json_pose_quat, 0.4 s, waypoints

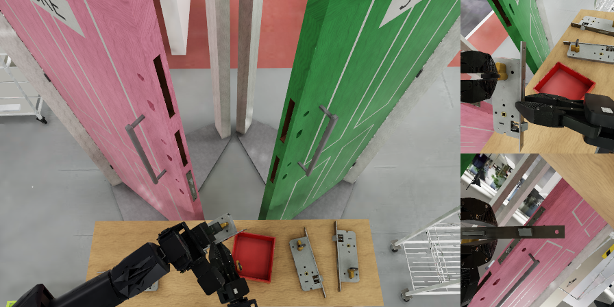R 395 37 26, 94 33 11, -30 59 75, 20. L 423 32 111, 41 -33 -85, -36 80 -48, 6. Camera 149 -3 1148, 44 -1 -90, -4 -100 0
{"right": {"position": [0.395, 0.037, 0.026], "rotation": [0.616, 0.167, 0.646, 0.419], "gripper": 0.020}, "left": {"position": [0.423, 0.032, 0.111], "rotation": [0.165, -0.232, 0.934, -0.218], "gripper": 0.006}}

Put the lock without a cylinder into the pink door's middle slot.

{"right": {"rotation": [0.616, 0.168, 0.646, 0.418], "gripper": 0.000}, "left": {"position": [0.424, 0.041, 0.105], "rotation": [0.086, -0.363, 0.873, -0.315], "gripper": 0.000}}
